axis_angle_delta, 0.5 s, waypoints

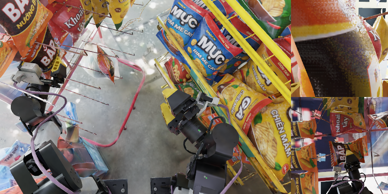R 248 -84 889, 79 61 -7, -7 -3 -100, 94. L 425 289 834, 96 -17 20, -18 -98 1, 74. Camera 68 -12 1427, 34 -3 -94, -4 -100 2

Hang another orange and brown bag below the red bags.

right position: 0.0 -0.1 0.0; rotation: -0.32 0.79 0.53 0.3
left position: 0.4 -0.2 -0.8; rotation: -0.19 0.42 -0.89 1.0; gripper: 6.4
